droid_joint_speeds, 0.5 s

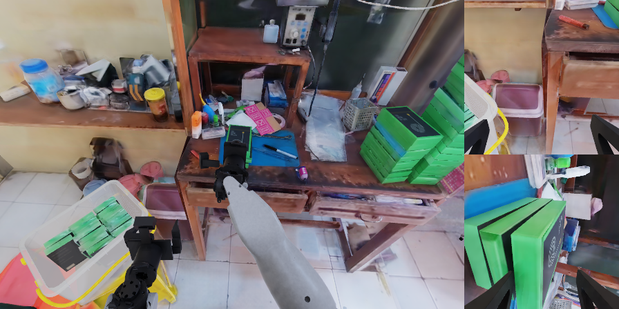R joints -15 1 33 95 98 -39 44, 673 33 95, 92 -10 -37, 36 -4 93, 57. L joints -30 4 3 -126 4 26 0, 453 249 26, 94 0 -34, 0 -100 0, 89. Torso joints -345. Base. Camera 158 58 629, 68 -1 -73, -1 -100 1

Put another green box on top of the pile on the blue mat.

[0.04, -0.12, -0.13, 0.30, 0.05, 0.14, 0.32, 0.37, 0.00, 0.00, 0.00, 0.00, 0.00, 0.00, 0.00, 0.01, 0.000, 0.000, 0.000, 0.000]
